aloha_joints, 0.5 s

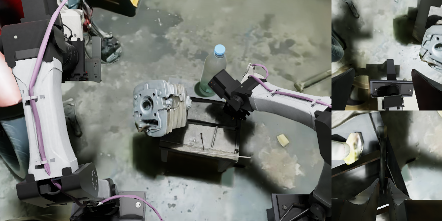R joints 42 113 75 -43 30 69, 316 -101 19, 42 -29 -86, -50 -86 4, 12. L joints 12 86 109 -87 5 9, 276 356 302, 45 0 -89, 2 -100 1, 87. Camera -71 132 872, 41 1 -91, 2 -100 0
[0.205, 1.504, 1.908, -1.518, 0.089, 0.163, 1.00, 0.731, 1.975, 1.302, -0.755, 0.524, 1.210, 0.14]

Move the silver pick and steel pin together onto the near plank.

[0.205, 1.504, 1.908, -1.518, 0.089, 0.163, 1.00, 0.763, 1.881, 1.296, -0.755, 0.517, 1.211, 0.00]
